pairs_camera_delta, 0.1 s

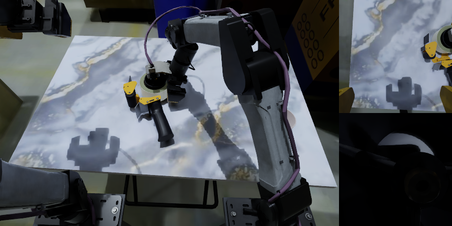R -4 -86 723, -33 60 73, -15 -79 59, 94. L -262 -162 409, 2 11 99, 100 -2 -2, 89. Camera 565, -1 -56 -83

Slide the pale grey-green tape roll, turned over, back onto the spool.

R: position x=-9 y=-11 z=-8 rotation rx=+1.0 ry=-1.1 rz=+0.3 grip=+1 | L: grip=+1
